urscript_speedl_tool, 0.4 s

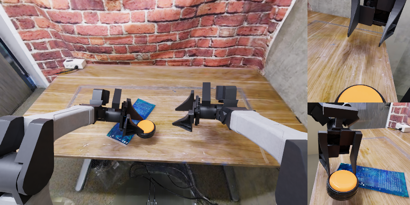R 94 470 365, -95 20 25, 25 -1 97, 74. L -56 519 358, 97 23 6, 9 -15 -98, 66. Camera 616, 0 73 69, 100 0 0

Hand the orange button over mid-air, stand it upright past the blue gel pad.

speedl(in_tool([-0.001, -0.001, 0.012, 0.09, 0.03, -0.02]), a=5) # right
rq_move(0) # right
speedl(in_tool([0.004, -0.005, 0.026, -0.09, 0.00, 0.02]), a=5) # left
rq_move(166) # left
